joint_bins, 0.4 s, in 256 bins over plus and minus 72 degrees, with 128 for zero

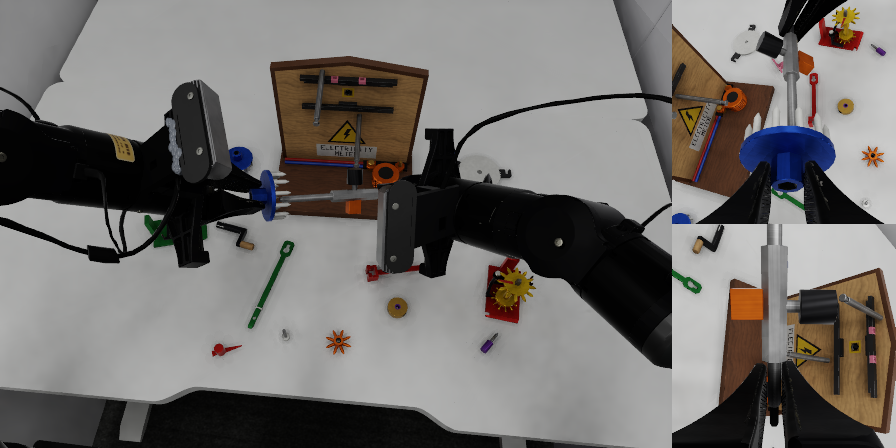R joints 30 77 -54 32 24 -104, 315 -73 260, 53 57 -62, 72 7 69, 6. L joints -31 73 -66 -24 48 59, 268 70 304, 37 -60 -71, -93 -27 -26, 16. Camera 16 -43 702, 50 5 -87, 10 -99 0

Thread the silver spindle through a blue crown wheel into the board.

128 128 128 128 128 128 0 128 128 128 128 128 128 0
